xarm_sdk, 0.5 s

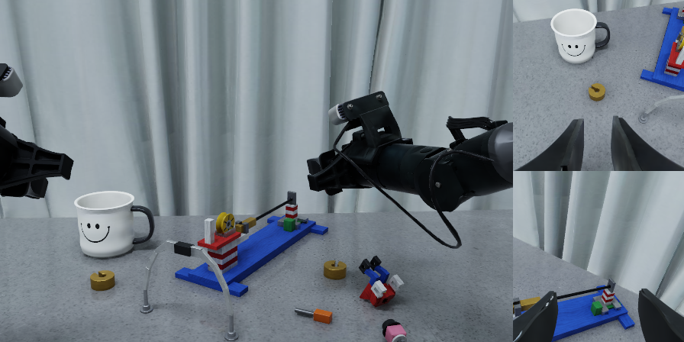R 459 -98 182, 89 43 -15, 45 -87 19, 56. L 281 260 200, 81 -15 -57, -19 -98 0, 20. Camera -287 31 369, 96 -3 -27, -3 -100 0
right.set_servo_cartesian([458.5, -98.3, 181.8, 127.0, -75.9, 79.8])
right.set_gripper_position(475)
left.set_servo_cartesian([280.7, 260.0, 199.8, -179.6, -55.2, -11.3])
left.set_gripper_position(170)

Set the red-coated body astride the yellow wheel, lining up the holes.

right.set_servo_cartesian([428.7, -153.4, 159.8, 149.2, -65.3, 50.8])
right.set_gripper_position(527)
left.set_servo_cartesian([280.5, 259.9, 199.9, -179.7, -55.3, -11.2])
left.set_gripper_position(172)
